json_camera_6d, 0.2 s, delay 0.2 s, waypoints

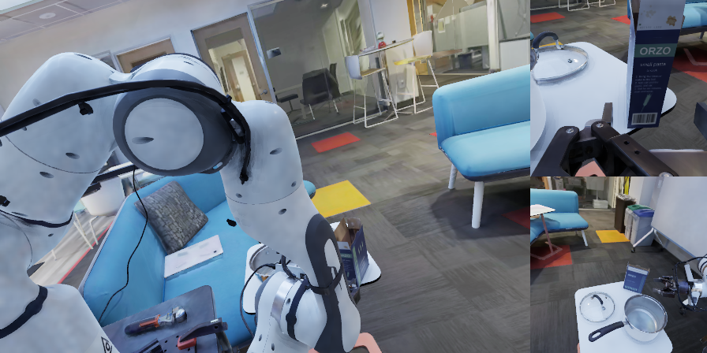R 191 268 786, 57 -17 80, 81 -4 -58, 74. Camera 624, -28 -90 -32
{"arm": {"position": [0.191, 0.268, 0.786], "rotation": [-0.133, -0.984, -0.120, 0.811, -0.038, -0.584], "gripper": 0.074}}

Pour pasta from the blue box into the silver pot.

{"arm": {"position": [0.198, 0.265, 0.785], "rotation": [-0.140, -0.982, -0.130, 0.802, -0.036, -0.596], "gripper": 0.074}}
